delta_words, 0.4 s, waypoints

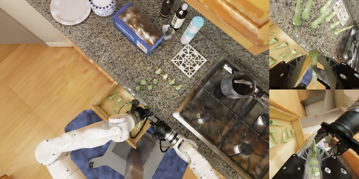R 77 888 -16, -75 12 65, 5 -97 24, 14. L 69 886 10, 46 85 27, 88 -47 -2, 43. Camera 952, 0 99 14, 100 0 0

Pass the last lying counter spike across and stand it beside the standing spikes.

R up 2 away 18 tipnear 8 cw 9 tipleft 8 close 14 L left 54 up 3 near 17 tipaway 2 cw 9 tipleft 6 open 1
